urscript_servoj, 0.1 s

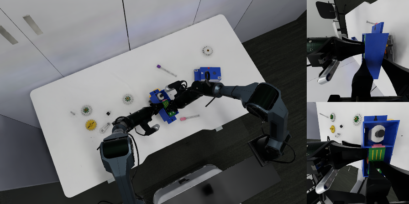R joints 28 121 -67 50 30 -21, 328 -19 148, 5 49 -87, 16 -86 -48, 25. L joints -15 132 -61 79 -53 74, 357 32 143, 15 -86 -48, 3 49 -87, 46. Camera 132 192 1229, 23 -13 -96, -43 -90 2
servoj([0.4969, 2.1088, -1.1742, 0.8756, 0.5315, -0.3691]) # right
rq_move(190) # right
servoj([-0.2589, 2.3054, -1.0559, 1.3744, -0.9308, 1.2862]) # left
rq_move(138) # left

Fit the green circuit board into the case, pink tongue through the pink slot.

servoj([0.4563, 2.0304, -1.1575, 0.8014, 0.6011, -0.3181]) # right
rq_move(188) # right
rq_move(177) # left
